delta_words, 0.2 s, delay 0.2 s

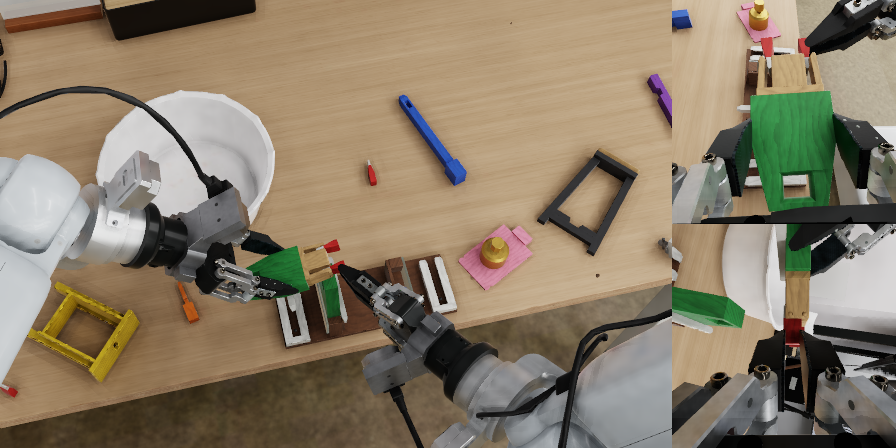R 12 850 367, -67 24 70, -21 -97 13, 11. L -57 859 374, 76 64 6, 23 -18 -96, 52. Camera 1010, 0 89 45, 100 0 0

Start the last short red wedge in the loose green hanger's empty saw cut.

R up 1 open 13 L down 1 near 1 tipaway 0 close 41
